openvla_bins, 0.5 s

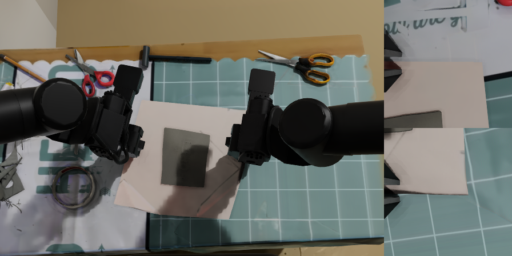R 113 55 873, 2 27 96, 98 17 -7, 16. L -137 46 878, 2 27 96, 98 20 -7, 17. Camera 872, -2 -27 -96

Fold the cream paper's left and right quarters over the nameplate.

128 128 128 128 128 128 0 128 128 128 128 128 128 0
